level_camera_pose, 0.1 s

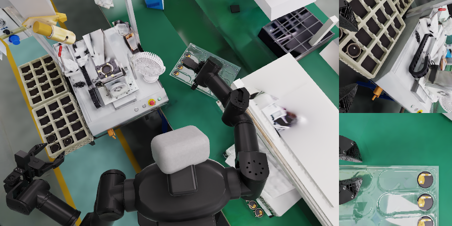R 130 1351 643, -20 97 12, 51 0 86, 28. L -556 1150 230, 32 58 75, 92 0 -39, 92. Camera 1366, -1 95 33, 100 2 0
R533838411480597512551500586028 L361788307532558575592500461092

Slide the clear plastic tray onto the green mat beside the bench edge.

R533837411480597512551500586000
